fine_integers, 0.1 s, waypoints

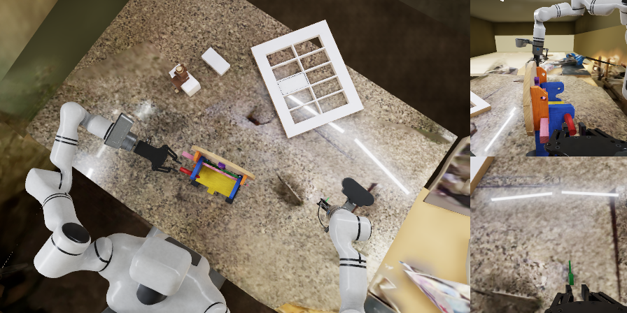R 401 -350 61, 13 -3 -99, -19 -98 0, 19. L 280 145 138, 3 -95 -30, -100 -3 0, 23. Camera 292 -54 1163, 10 5 -99, 48 -88 1
40060,-35043,6138,31070,-2972,2052,1927,28047,14465,13788,14601,-14114,10669,2266

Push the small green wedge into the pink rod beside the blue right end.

40236,-34947,5138,31098,-3128,2113,1846,28093,14536,13690,14624,-14080,10668,2273
